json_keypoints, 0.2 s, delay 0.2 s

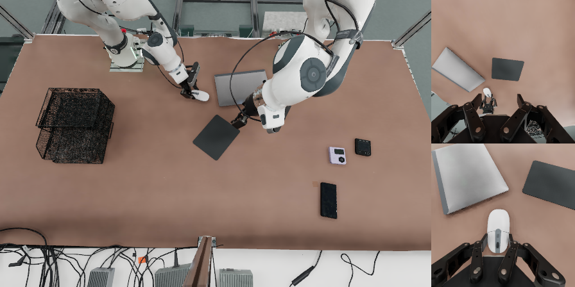R 243 -94 25, 10 38 -92, 96 -28 -1, 55. L 499 112 279, -20 -34 -92, 86 -51 1, 87. Camera 837 26 931, -32 0 -95, -1 100 0
{"right": {"points": [231.6, -139.2, 135.2, 207.3, -83.1, 25.3, 279.5, -104.2, 24.3]}, "left": {"points": [522.4, 152.4, 389.7, 545.1, 84.3, 279.6, 452.8, 138.7, 279.1]}}

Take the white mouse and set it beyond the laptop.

{"right": {"points": [234.1, -135.2, 124.4, 228.9, -85.2, 14.1, 262.8, -94.6, 13.8]}, "left": {"points": [522.4, 152.3, 389.2, 545.4, 84.0, 279.1, 452.4, 138.8, 278.6]}}
